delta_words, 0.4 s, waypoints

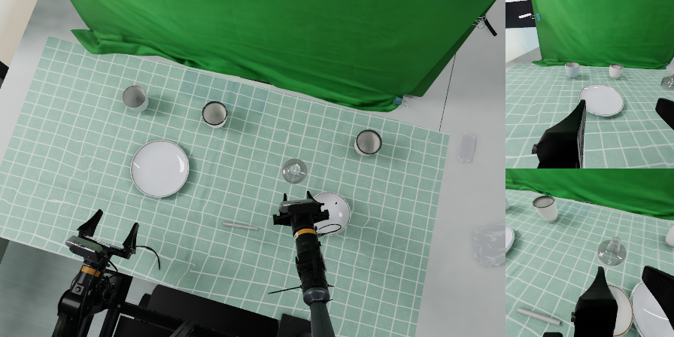R 121 1164 142, -6 61 79, 100 -2 9, 56. L -357 1134 76, 34 23 91, 94 -10 -33, 100. Camera 1299, 0 98 19, 100 0 0

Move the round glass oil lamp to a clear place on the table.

R right 4 down 49 away 88 tipaway 1 cw 1 tipleft 1 close 1
